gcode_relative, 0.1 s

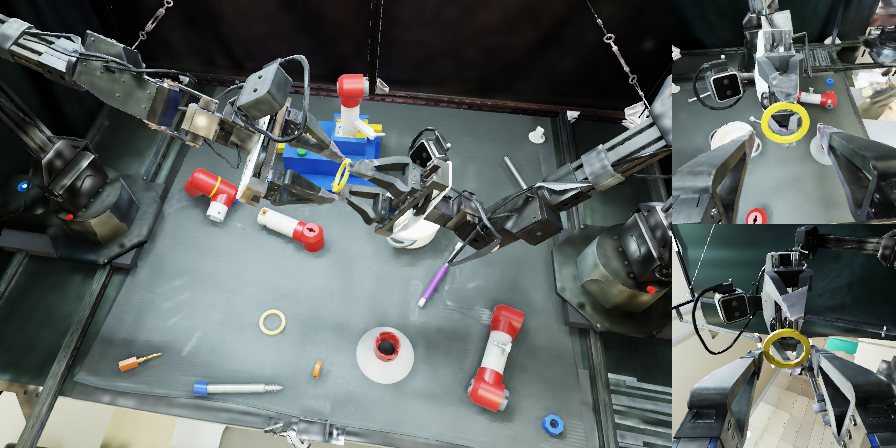R -58 -11 305, 0 91 41, 0 41 -91, 43. L -57 10 304, 0 -90 -43, -100 0 -1, 58. Camera -426 -59 777, 53 9 -84, 15 -99 -2

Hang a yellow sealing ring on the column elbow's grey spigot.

T1 G91 G1 X0.0 Y0.0 Z0.0 A0.0 B0.0 C0.0 S40.2
T2 G91 G1 X0.2 Y8.2 Z4.3 A0.0 B0.0 C0.0 S59.0
